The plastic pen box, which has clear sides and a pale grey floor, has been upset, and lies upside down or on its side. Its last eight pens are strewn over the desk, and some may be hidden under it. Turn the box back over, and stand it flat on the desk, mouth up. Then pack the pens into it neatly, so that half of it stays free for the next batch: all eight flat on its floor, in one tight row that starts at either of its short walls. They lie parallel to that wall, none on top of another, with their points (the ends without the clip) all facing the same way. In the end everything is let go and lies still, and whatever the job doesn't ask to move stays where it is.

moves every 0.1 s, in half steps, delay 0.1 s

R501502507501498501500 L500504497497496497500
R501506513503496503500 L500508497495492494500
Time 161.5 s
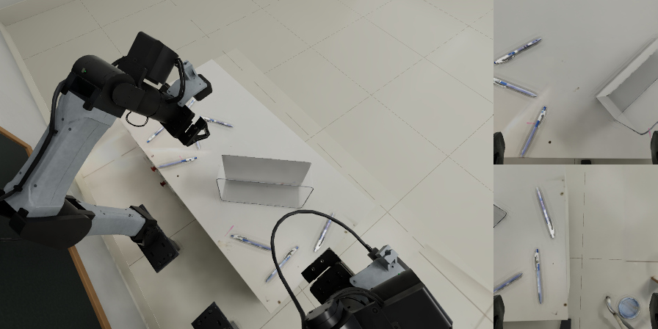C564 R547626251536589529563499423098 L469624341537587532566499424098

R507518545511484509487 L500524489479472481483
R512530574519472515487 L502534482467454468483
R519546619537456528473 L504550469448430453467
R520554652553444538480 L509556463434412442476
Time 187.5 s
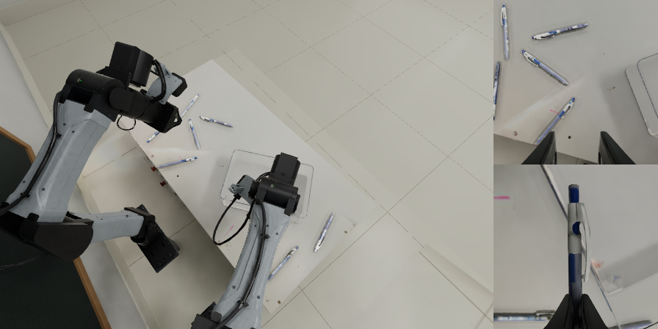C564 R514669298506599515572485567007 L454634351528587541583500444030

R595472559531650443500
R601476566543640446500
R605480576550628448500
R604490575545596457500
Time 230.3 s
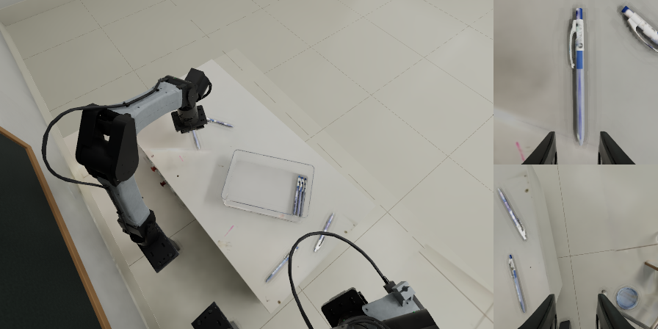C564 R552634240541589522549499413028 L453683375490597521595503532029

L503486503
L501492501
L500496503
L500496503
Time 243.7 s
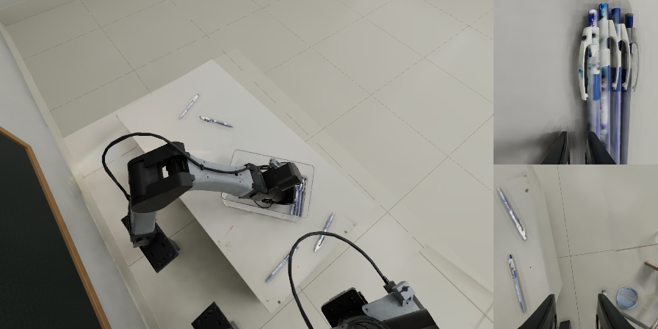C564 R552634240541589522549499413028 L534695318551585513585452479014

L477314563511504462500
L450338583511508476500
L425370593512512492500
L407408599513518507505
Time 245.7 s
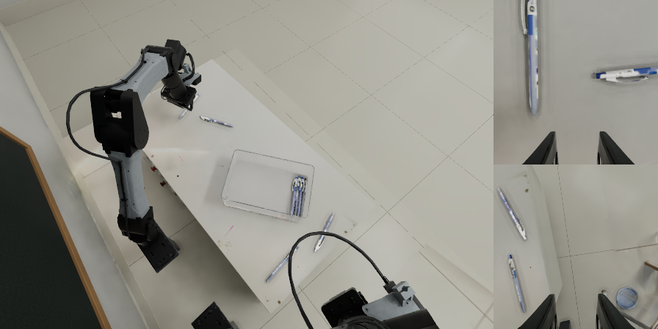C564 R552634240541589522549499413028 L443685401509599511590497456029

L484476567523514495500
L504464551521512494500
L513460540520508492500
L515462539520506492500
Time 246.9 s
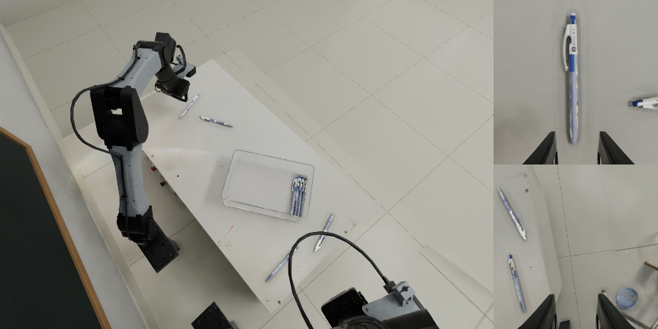C564 R552634240541589522549499413028 L442682410512597520587499451029

L499496496
L499496496
L499498496
L499498496
L499498496
L499498496
L499496496
L500494497
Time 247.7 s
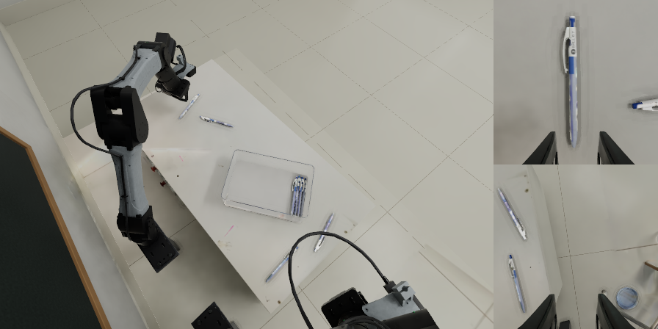C564 R552634240541589522549499413028 L442683409513597519587499451029

L499494499
L500492500
L499494499
L500498500
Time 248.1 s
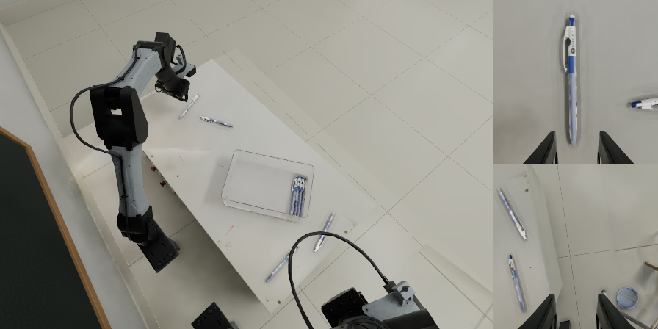C564 R552634240541589522549499413028 L442682409513597520587499451029

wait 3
L499510501
L500518503
L503548509
L507578516
L508594523
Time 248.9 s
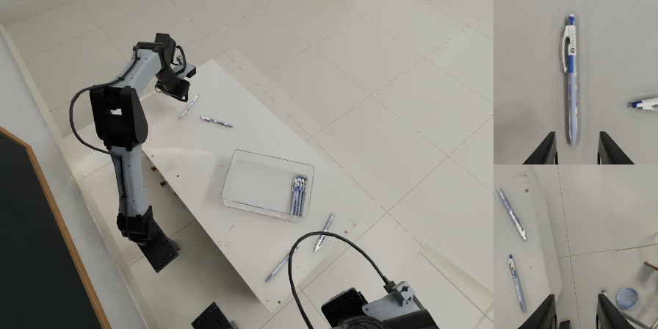C564 R552634240541589522549499413028 L442684409513597520587499451029

L508602529
L509598527
L509588521
L508566514
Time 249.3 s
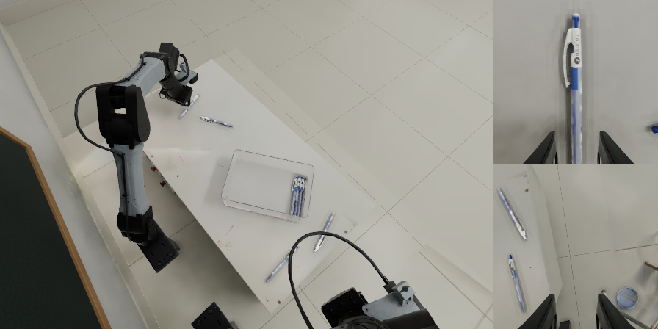C564 R552634240541589522549499413028 L442694412513597521587499451029

L508550512
L505542506
L504542504
L503542500
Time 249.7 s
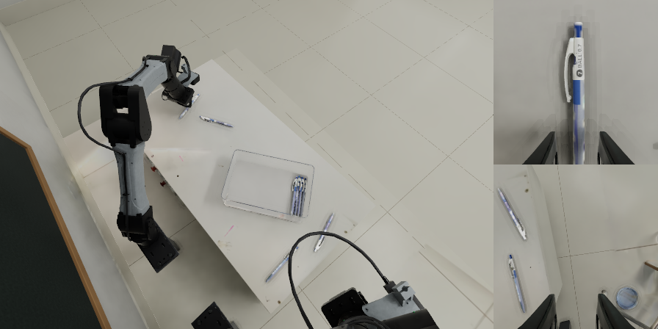C564 R552634240541589522549499413028 L443695413513597523587500451029

L503542500
L504542499
L504542499
L503538497
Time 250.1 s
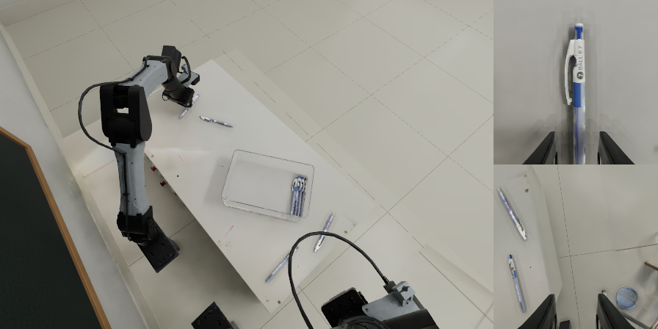C564 R552634240541589522549499413028 L443698413513597522587499451029

L501524499
L499506501
hold
hold
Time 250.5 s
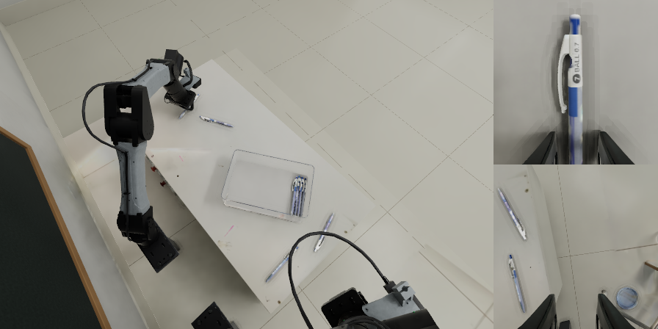C564 R552634240541589522549499413028 L443700413513597520587499451029

L499504501
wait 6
L499504499
L500502497
L500500497
L500500497500500500477
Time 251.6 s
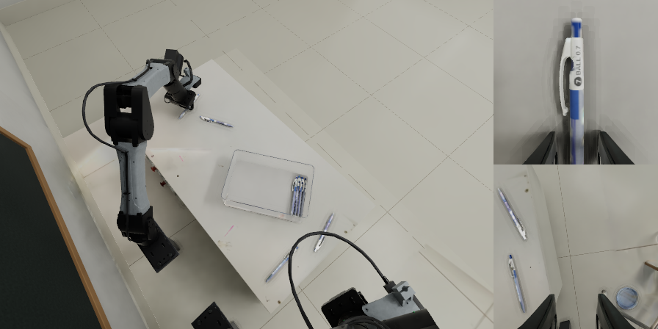C564 R552634240541589522549499413028 L443700413513597521587499451029

L500500497500500500477
L500500494499500501489
L499500493
L500500492
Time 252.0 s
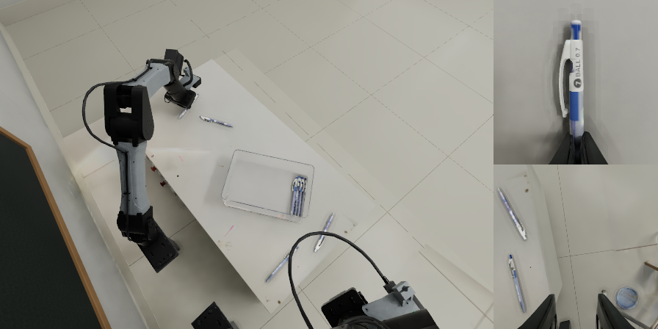C564 R552634240541589522549499413028 L443700414512597522587500451007

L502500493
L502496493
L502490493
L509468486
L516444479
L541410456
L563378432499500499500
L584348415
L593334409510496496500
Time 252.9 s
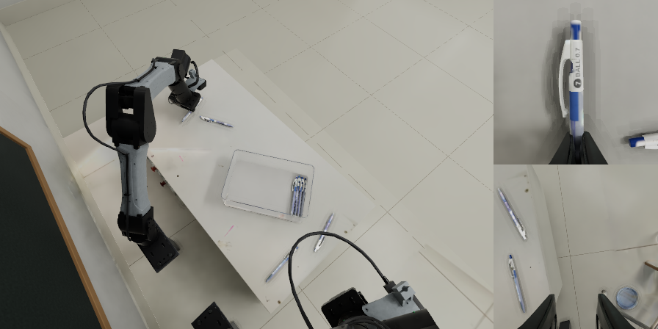C564 R552634240541589522549499413028 L452692404511598516586498450007

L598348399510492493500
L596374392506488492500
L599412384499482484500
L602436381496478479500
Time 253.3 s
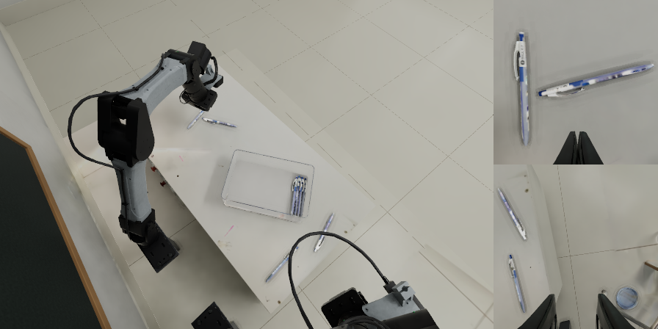C564 R552634240541589522549499413028 L471675387515597518586497449003

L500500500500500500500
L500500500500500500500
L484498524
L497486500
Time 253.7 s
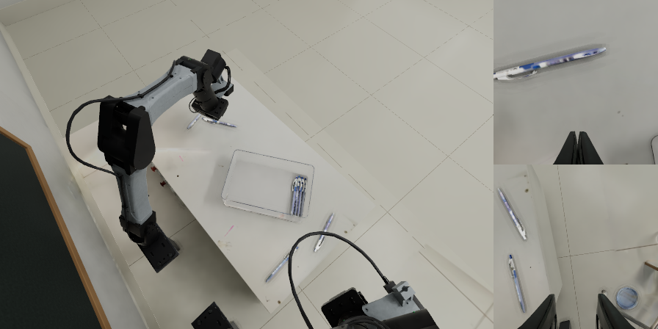C564 R552634240541589522549499413028 L474677382513598514587495452003

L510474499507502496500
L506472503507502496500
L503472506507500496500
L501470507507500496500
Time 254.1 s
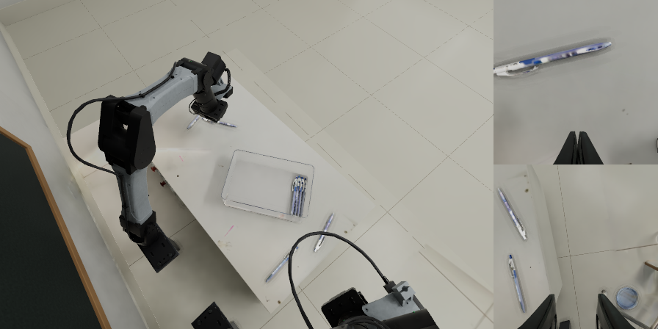C564 R552634240541589522549499413028 L475678381513598513587495451003

L501470507507500496500
L501472507507496496500
L503474509506490497500
L504482510503468497505
L507492513499448499505
L508502514494418500507
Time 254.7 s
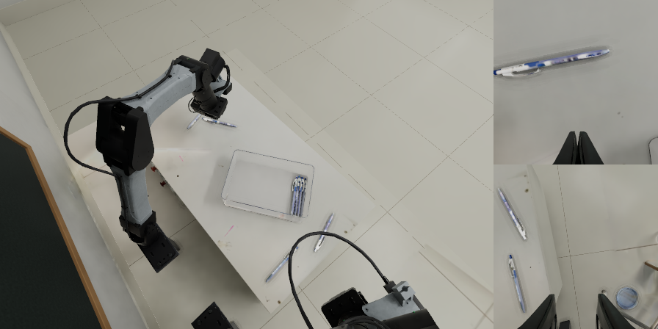C564 R552634240541589522549499413028 L475674382514598517591494460005

L509508516493396501505
L509522519491378503508
L504538516489368503506
L500544514491362503509
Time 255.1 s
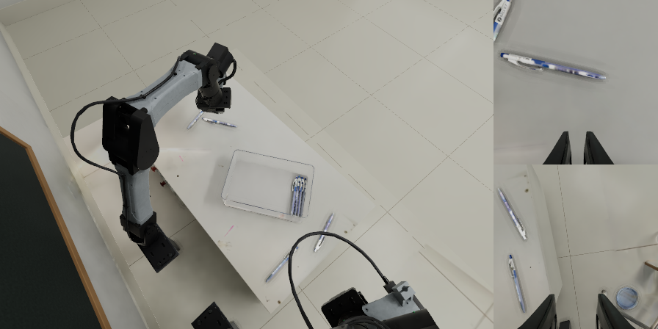C564 R552634240541589522549499413028 L479671385507597522599490509015

L494540514496360504506
L494536514503360503509
L493534513506362503506
L488536508507376504507
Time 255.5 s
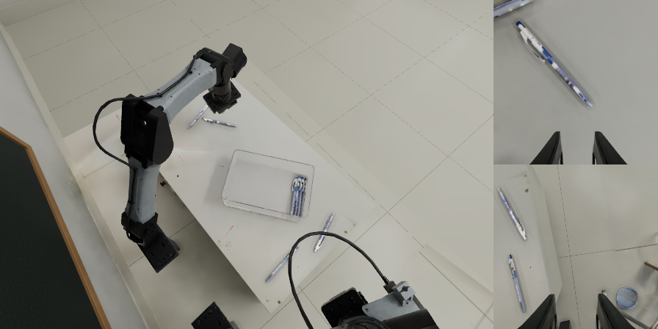C564 R552634240541589522549499413028 L482672389496597525573486567025

L486536505505390506500
L483536500503420509500
L482534495501446510500
L480534491497468511500
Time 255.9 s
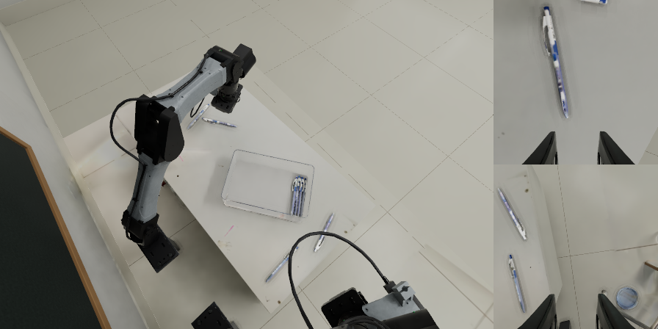C564 R552634240541589522549499413028 L482673390487596526537480591029

L482532492495482513500
L485532493493490513500
L485532493491496514500
L486532494491498514500
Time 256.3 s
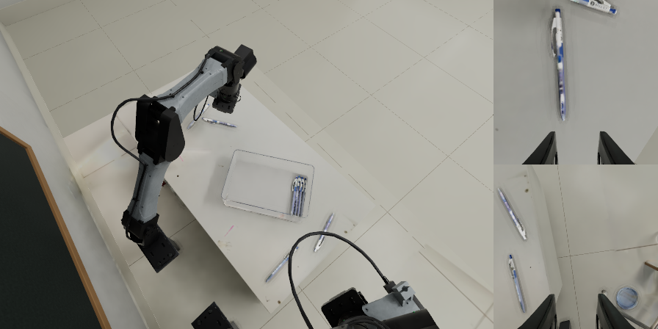C564 R552634240541589522549499413028 L481673390485595526530480593029

L489530494493500513500
L492520494496500507500
L496506496
hold
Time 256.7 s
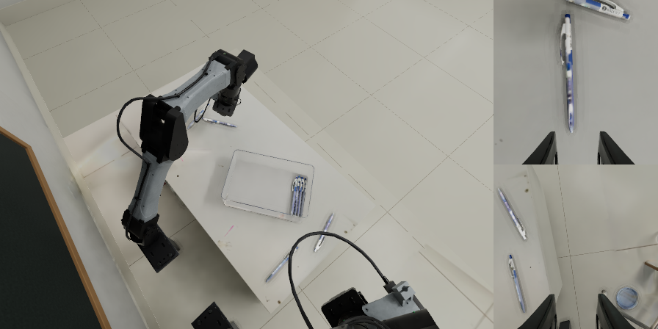C564 R552634240541589522549499413028 L480677390481595523531484594029

hold
hold
hold
L501494501
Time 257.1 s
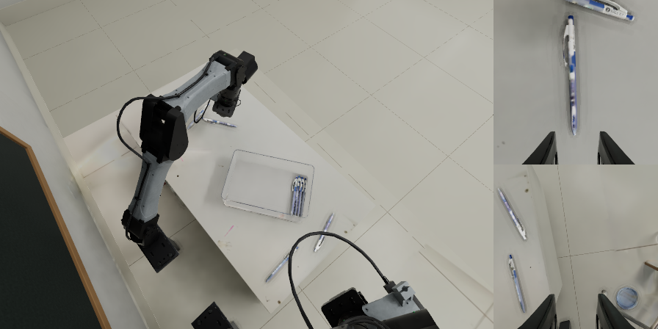C564 R552634240541589522549499413028 L480678389480595522531485594029

L503492503
L503492503
L503492503
L503492503
L501498504
L500504506
L495528513499498499500
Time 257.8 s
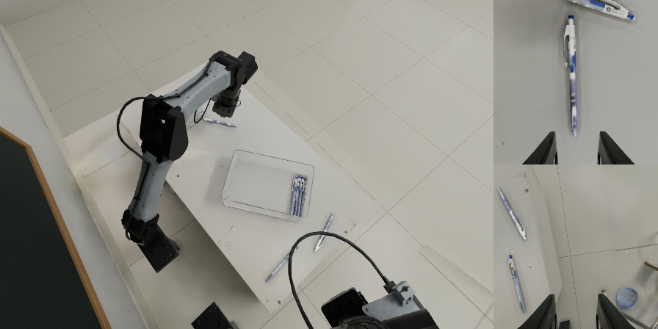C564 R552634240541589522549499413028 L480678389480595522531485594029

L491552517
L487576521497498500500
L481598524
L484594526
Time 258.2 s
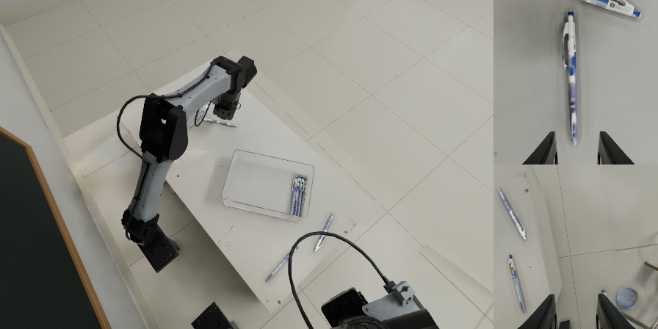C564 R552634240541589522549499413028 L479685390480595522530485594029

L487588527
L494576520
L495564513
L497550508
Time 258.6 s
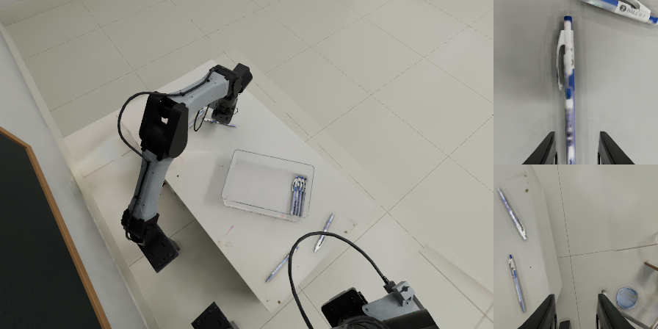C564 R552634240541589522549499413028 L477693393480595523530484594029

L494544505493500501500
L494540503491500503500
L493538501491500503500
L494532500493500501500
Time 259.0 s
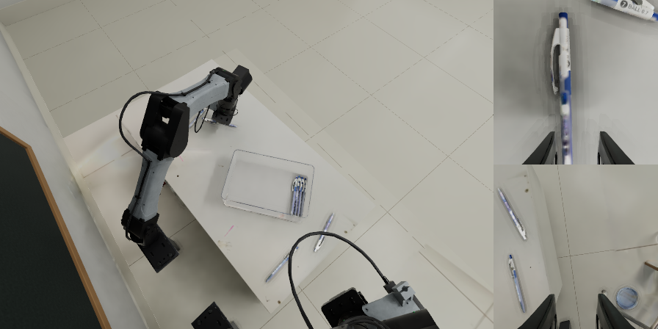C564 R552634240541589522549499413028 L477695394480595523530484594029

L496526501
L496524501
L496524501
L499518501
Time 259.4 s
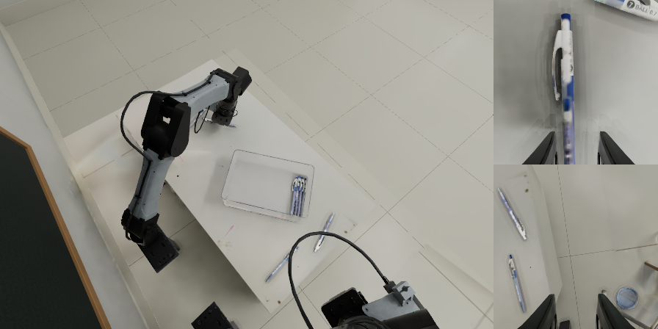C564 R552634240541589522549499413028 L476698394479595521530486594029

L504506502
L506496503
L506494503
hold
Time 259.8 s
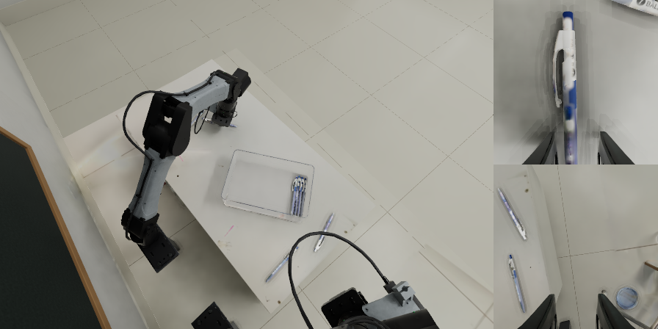C564 R552634240541589522549499413028 L476699394480596520530486594029

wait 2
L500504500
L501508499
L500512500500500500491
L500514497499500501491
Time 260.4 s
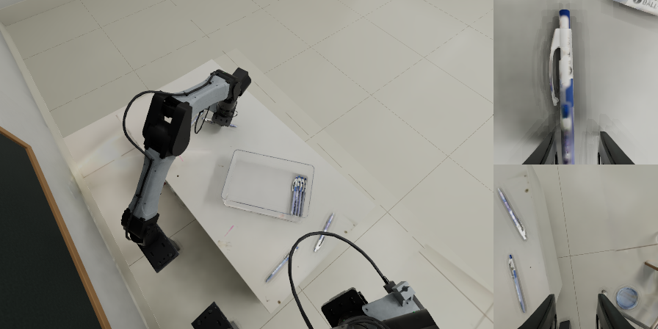C564 R552634240541589522549499413028 L477699394480596521530486594026

L499516496499500501488
L497514494497500503493
L497514494
L496512493
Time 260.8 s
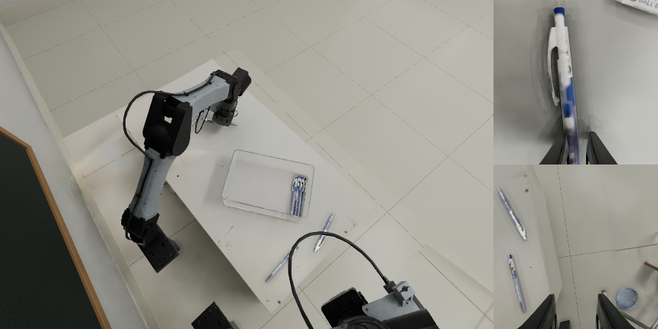C564 R552634240541589522549499413028 L477699395480596521530485594015

L496512493
L496508493
L496508493499500501491
L496508493499500501491
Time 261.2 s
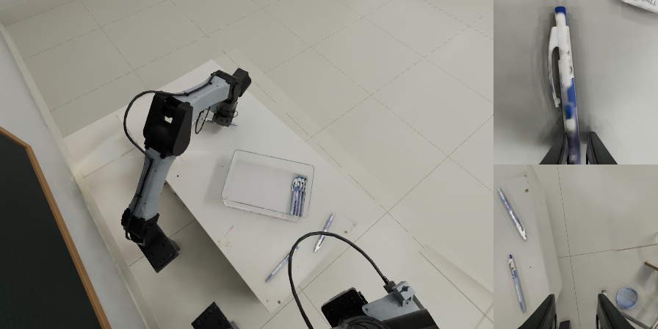C564 R552634240541589522549499413028 L477700395480596521530486594009

L496508496
L497506497
L497508497
L497506497
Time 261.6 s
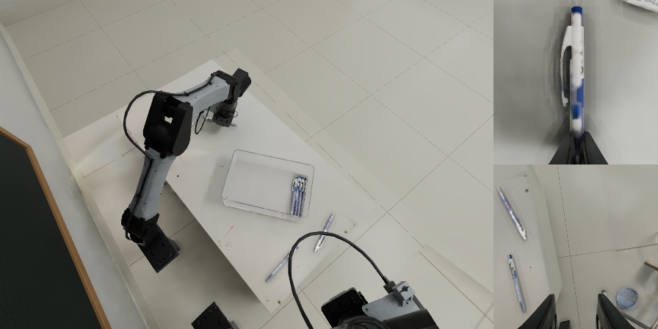C564 R552634240541589522549499413028 L477700394480596521530486594007

L497502497
L497496497
L497470497
L497442497503500500500
L497390497509500497500
L500342500517500492500
L510306493523508486500
L519288482525516482500
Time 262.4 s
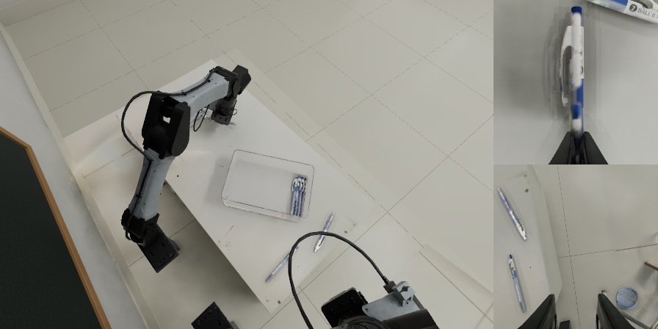C564 R552634240541589522549499413028 L476689394481596522530484594007

L544324447516540479500
L572372413506562480500
L597428375498586480500
L616458363495602477500
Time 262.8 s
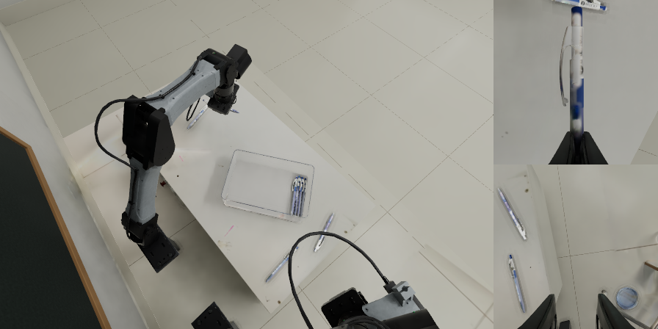C564 R552634240541589522549499413028 L484669383495596529550477583007

L625468362501612472500
L634460371509618463500
L636454374521620458500
L641448375528622454500
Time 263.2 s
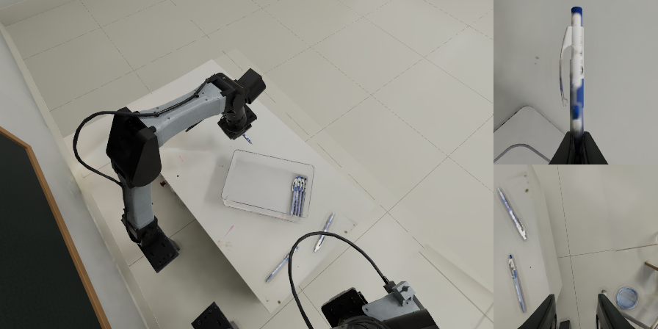C564 R552634240541589522549499413028 L500672359518597519585475546007

L643450378534612454500
L648454380537604454500
L643468384534578460500
L639480385528556465500
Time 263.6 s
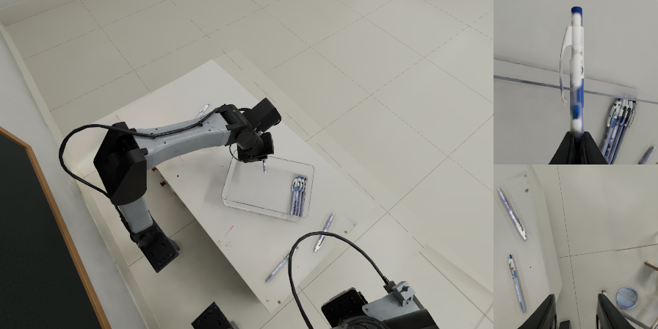C564 R552634240541589522549499413028 L519674336539591511592461493007

L621482404521530469500
L607490424515512475500
L575494462510498482500
L550492486506492486500
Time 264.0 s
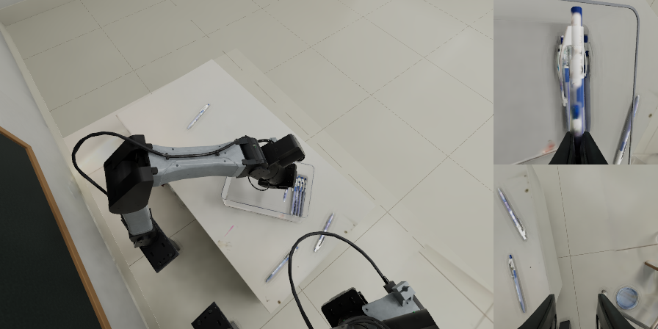C564 R552634240541589522549499413028 L534677318548587508586455475007

L532478508506490486500
L527468513506492486500
L522468515506494486500
L521470513505494487500
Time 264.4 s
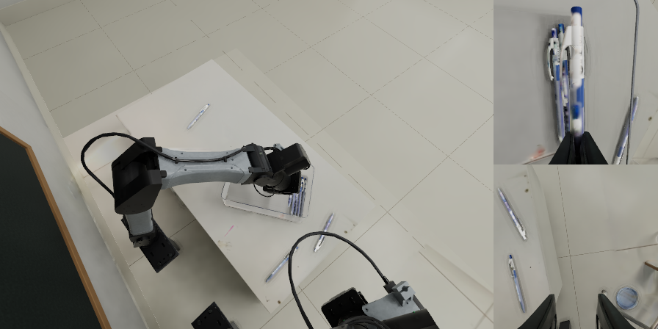C564 R552634240541589522549499413028 L535678318548587510586455477007

L522470512505496487500
L521470510505496487500
L518472510505496487500
L515474507505498490500
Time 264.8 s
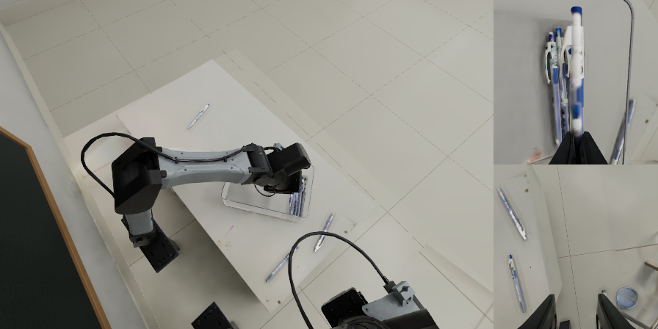C564 R552634240541589522549499413028 L537677319550586512586453478007

L511478506503500492500
L508480503
L504484502
L501486499
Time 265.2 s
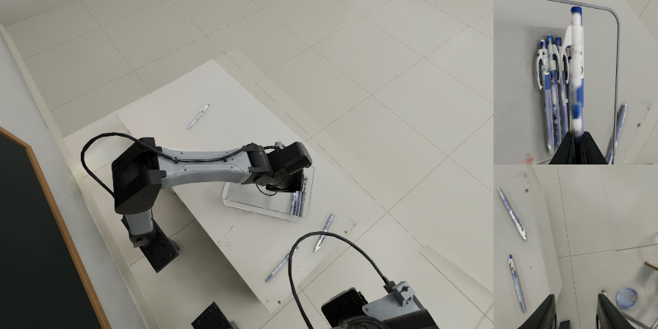C564 R552634240541589522549499413028 L538676319552584513585451478007

L499490499
L499490499
L499492499
L499494499
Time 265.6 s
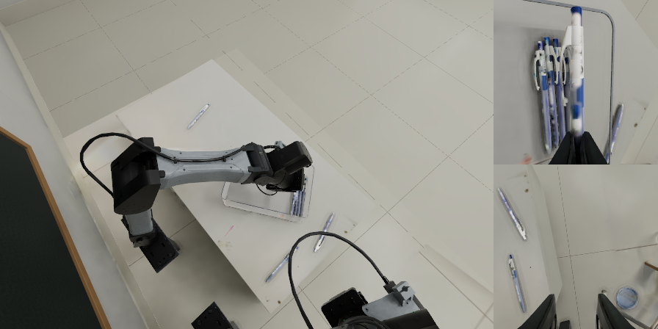C564 R552634240541589522549499413028 L538675319553584513584451478007

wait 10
L499508499
L496514498
L490538498
L484564498500500503500
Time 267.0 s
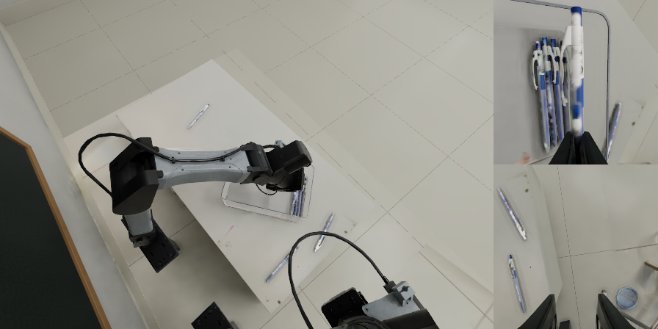C564 R552634240541589522549499413028 L538675319553584513584450477007

L479594498
L482606498
L492600500
L500594503
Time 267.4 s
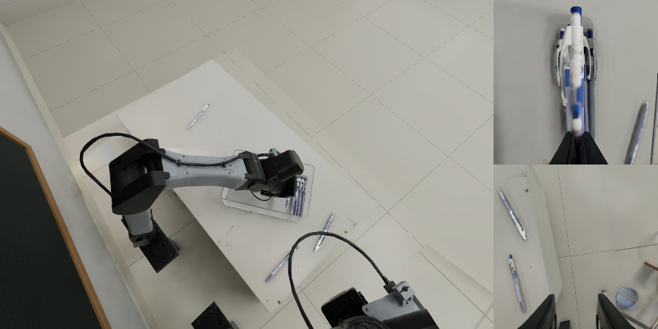C564 R552634240541589522549499413028 L534687318552585512585452477007

L508580503
L510570502
L507554502
L503546500
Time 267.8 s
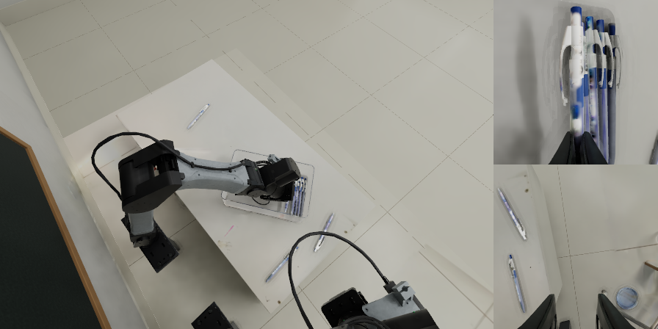C564 R552634240541589522549499413028 L536694319554583513583450476007

L497542500
L493540498498498507500
L490542498497498508500
L487540498497498508500
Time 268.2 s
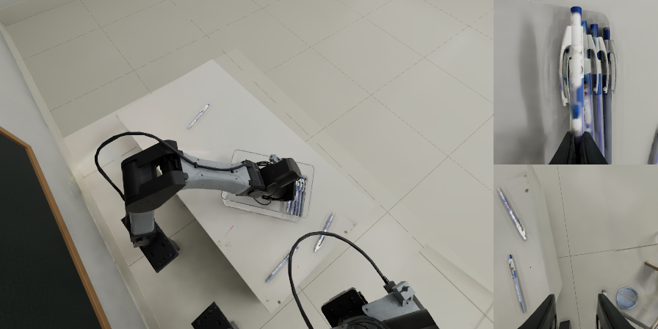C564 R552634240541589522549499413028 L537694319555583513583449476007

L489540500497498508500
L490534498498498507500
L492522497
L494510500
